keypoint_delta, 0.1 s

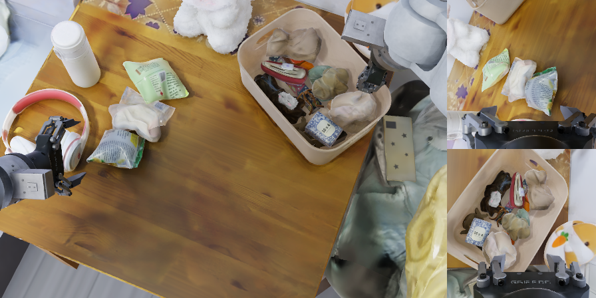R 257 927 505, -1 94 34, 31 -32 89, 64. L -262 1002 377, 34 77 54, 4 56 -83, 96. Camera 1156, 0 94 35, 100 0 0

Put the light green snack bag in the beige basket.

R512486484487500509515497505 L508503532485502497521505485
